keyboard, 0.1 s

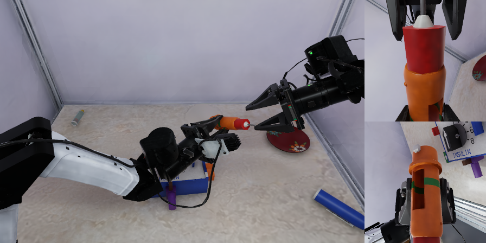R 167 346 430, -85 52 11, 47 83 -29, 51. L 97 392 457, 75 -17 64, 46 83 -31, 32. Camera 665, 0 64 77, 100 0 0

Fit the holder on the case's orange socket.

R> a2 f1 L> r1 x32
